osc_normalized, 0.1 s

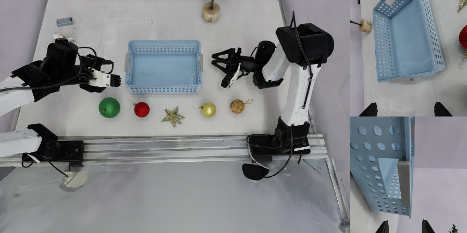R 335 -192 83, 26 96 -9, 3 9 100, 35. L 228 186 173, 45 -61 -65, -73 17 -66, 63. Camera -222 -19 876, 38 -1 -93, -3 -100 0

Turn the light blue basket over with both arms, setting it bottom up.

[0.000, 0.000, 0.000, 0.000, 0.000, 0.000, 0.24, 0.089, 0.038, -0.005, -0.054, -0.106, -0.081, -0.09]
